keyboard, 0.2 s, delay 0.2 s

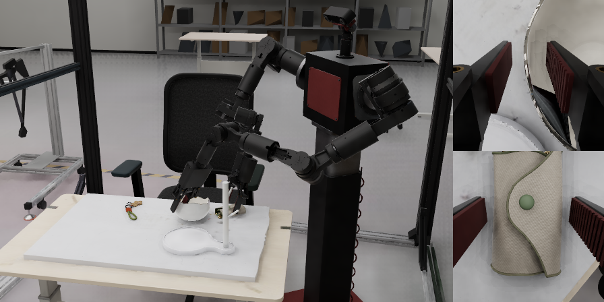R 15 898 1807, -30 94 -16, -47 0 88, 72. L -183 859 1734, -41 88 22, 75 19 63, 31. Camera 920, 0 34 94, 100 0 0

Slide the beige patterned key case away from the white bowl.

R> d1 x22
